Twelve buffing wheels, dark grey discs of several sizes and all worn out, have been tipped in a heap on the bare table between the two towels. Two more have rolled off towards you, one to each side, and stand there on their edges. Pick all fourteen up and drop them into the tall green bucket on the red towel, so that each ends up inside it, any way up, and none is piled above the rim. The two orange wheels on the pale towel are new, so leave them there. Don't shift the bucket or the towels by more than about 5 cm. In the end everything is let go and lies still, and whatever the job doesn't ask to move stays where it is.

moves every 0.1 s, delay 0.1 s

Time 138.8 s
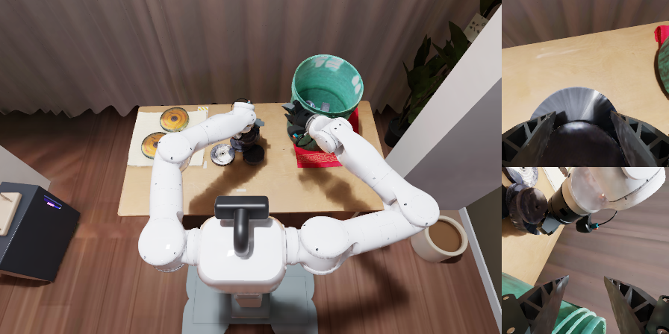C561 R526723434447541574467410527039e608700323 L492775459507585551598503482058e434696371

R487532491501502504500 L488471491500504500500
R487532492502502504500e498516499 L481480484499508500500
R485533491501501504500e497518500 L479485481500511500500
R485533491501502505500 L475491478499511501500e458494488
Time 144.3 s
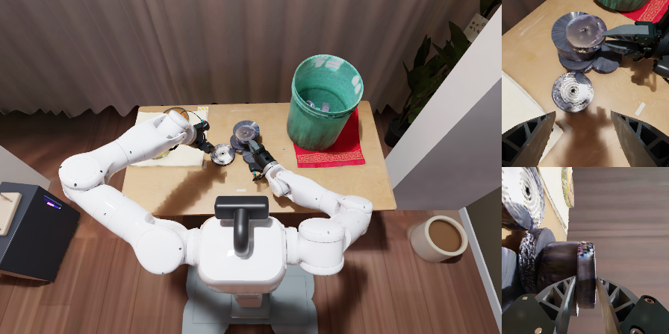C561 R492778437446507584499400508020e582739336 L453758418536588530565500424058e384676340

R511458505500501500490
R516450507499502500490
R519442509
R520441508
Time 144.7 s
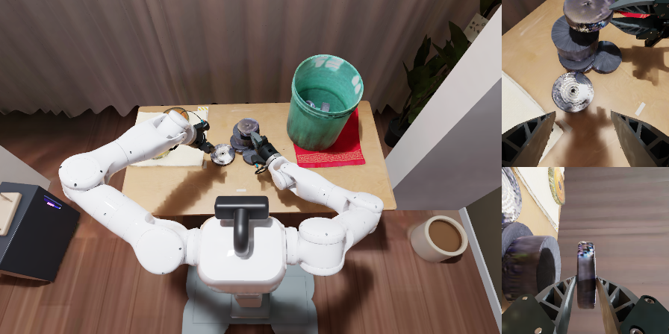C561 R496763438447509584499401510020e588733336 L453758418536588530565500424058e384676340

R523440509
R523440509
R524441509501501501490e516480492
R524442509500502500490e514482493
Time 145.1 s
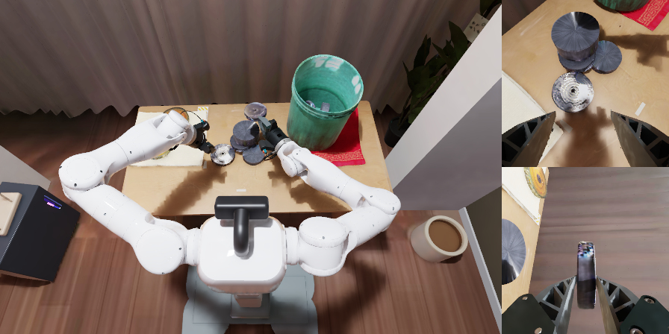C561 R504740442447510584499401511020e596723334 L453758418536588530565500424058e384676340

R526443509497504499490
R527442508497505499490
R531442509496507497490
R534445509494508496490
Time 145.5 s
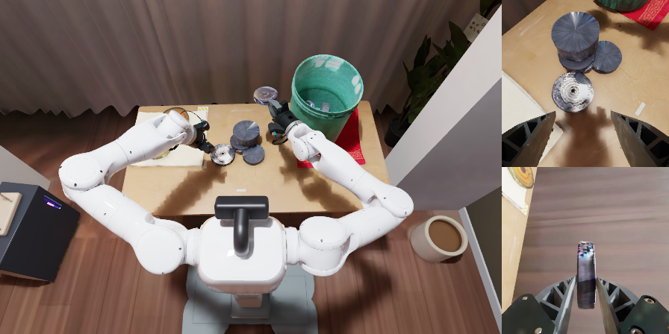C561 R516718445454519587497402520020e601713333 L453758418536588530565500424058e384676340

R537447510493509496490
R541451510492510495490
R539462509493510496490
R534469508495509497490
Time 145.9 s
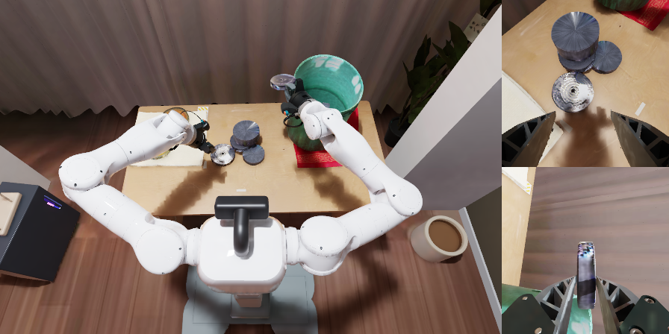C561 R529704448465532588494406532020e602705335 L453758418536588530565500424058e384676340

R532481507494507497490
R533484508495507497490
R531490507495507497490e499496503
R526494505496505498490e499498502
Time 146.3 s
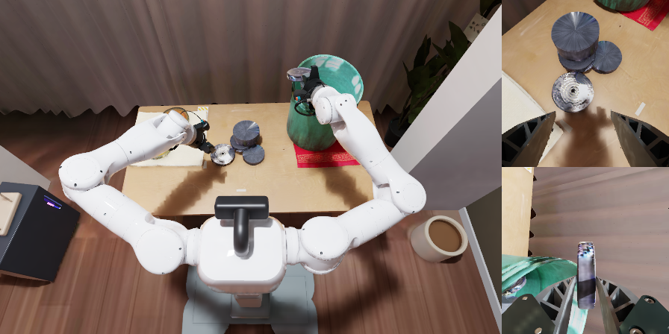C561 R543697450477542588494410542020e602700336 L453758418536588530565500424058e384676340

R520496504497504499490
R513497503498503499490
R510498502
R510500502499501500490
